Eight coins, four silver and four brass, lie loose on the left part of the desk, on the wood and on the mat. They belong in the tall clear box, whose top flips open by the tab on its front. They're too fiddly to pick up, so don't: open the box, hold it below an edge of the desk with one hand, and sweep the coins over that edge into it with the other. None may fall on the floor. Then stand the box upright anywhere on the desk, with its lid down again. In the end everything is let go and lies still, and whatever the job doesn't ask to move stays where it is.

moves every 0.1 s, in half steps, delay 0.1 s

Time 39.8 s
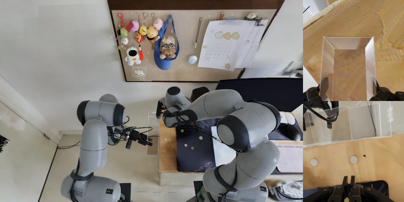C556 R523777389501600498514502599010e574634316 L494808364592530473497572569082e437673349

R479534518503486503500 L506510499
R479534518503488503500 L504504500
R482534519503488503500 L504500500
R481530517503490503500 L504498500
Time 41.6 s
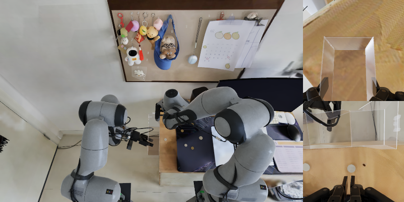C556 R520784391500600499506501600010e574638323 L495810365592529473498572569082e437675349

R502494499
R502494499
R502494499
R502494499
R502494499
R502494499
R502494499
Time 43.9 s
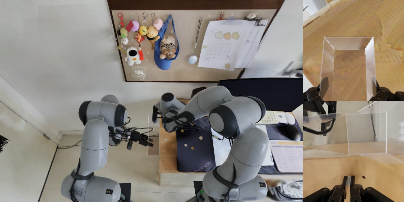C556 R516791392502600501507499600010e571643329 L495810364592529473498572569082e437675350

R468524462
R460522454
R455522452
R452520456
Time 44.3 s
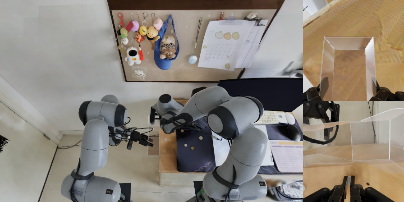C556 R510791389501600502507498600010e569643329 L495810364592529473498572569082e437675350

R451520458
R451518463
R451518467
R448518471
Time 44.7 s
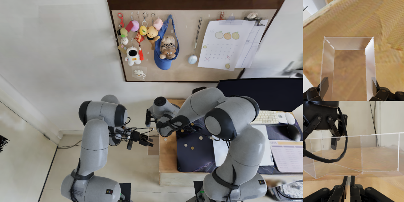C556 R503791385501600502507498600010e566643328 L495810364592529473498572569082e437675350

R455502478
R462482488
R491458495
R516440497
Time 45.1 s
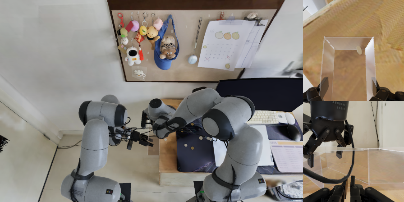C556 R497790383500600502506498600010e565643328 L495810364592529473498572569082e437675350

R546448471
R567456444
R565472439
R572480420
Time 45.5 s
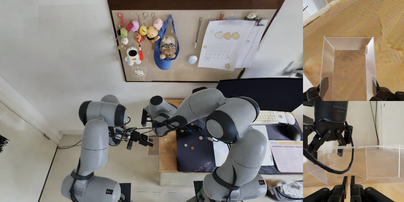C556 R501785380500600500508500600010e566640324 L495810364592529473498572569082e437675350

R574484415
R567486424
R567494429
R567502433
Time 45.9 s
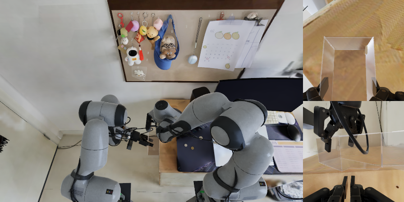C556 R507785371500600499508501600010e568636317 L495810364592529473498572569082e437675350

R552514449
R541522464
R529520481
R525518491
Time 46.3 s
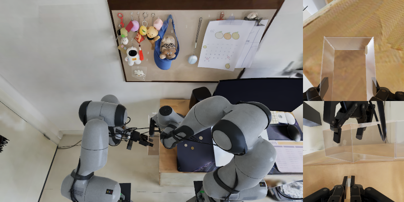C556 R512788366500600499507501600010e568634314 L495810364592529473498572569082e437675350

R516520493
R510522489
R505526487
R505526487
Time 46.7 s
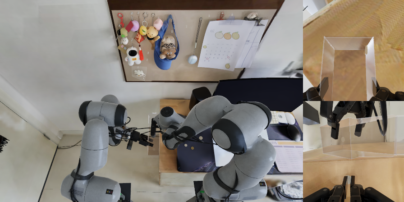C556 R513790366501600500507500600010e568635315 L495810364592529473498572569082e437675350

R506526489
R504526489
R504524494
R503526497
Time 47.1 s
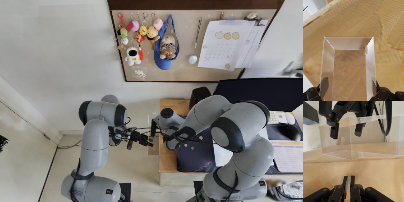C556 R513791366501600501507499600010e568636317 L495810364592529473498572569082e437675350

R499526507
R496526519
R488526536
R483526547494500501500
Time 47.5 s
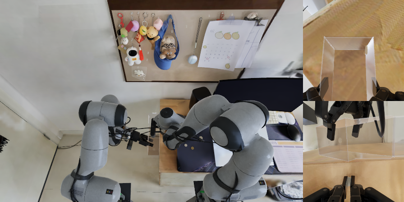C556 R512791370500600503507497600010e568637318 L495810364592529473498572569082e437675350

R472526545494500501500
R463526540493498499500
R454524529493498499500
R448524521493498499500
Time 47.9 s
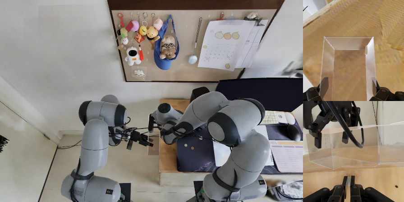C556 R507791377500600503507497600010e567639323 L495810364592529473498572569082e437675350

R446522517493498499500
R446522515493500499500
R454504509493500499500
R463484505
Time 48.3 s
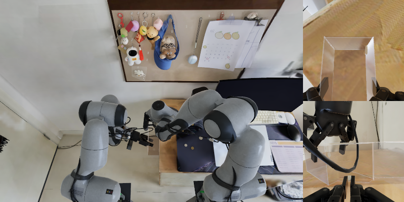C556 R499791380500600502507498600010e564642326 L495810364592529473498572569082e437675350

R493458503
R518440496
R556446493495502493500
R590456491497498488500
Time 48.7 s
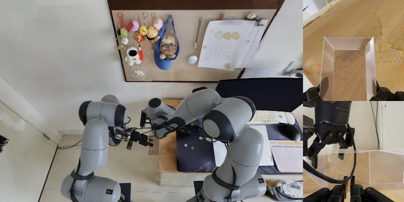C556 R497787382500600501508499600010e565642326 L495810364592529473498572569082e437675350

R596470484496498486500
R605480475495498485500
R609482474495498483500
R608482476495498483500
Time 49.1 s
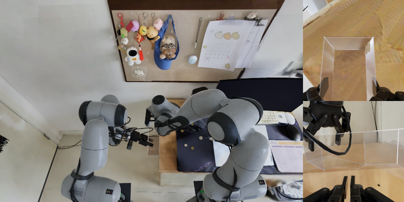C556 R510785383508600500508499600010e567639322 L495810364592529473498572569082e437675350

R611482479495496485500
R616482481498496486500
R612482481499496487500
R614484480498496490500
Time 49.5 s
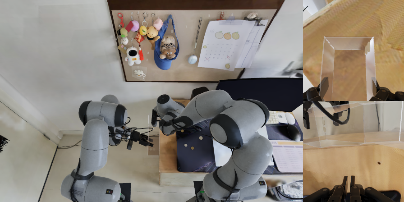C556 R523784383514599499509500600010e569636318 L495810364592529473498572569082e437675350

R607484481499496492500
R599484480499496494500
R583484481500496496500
R571486482
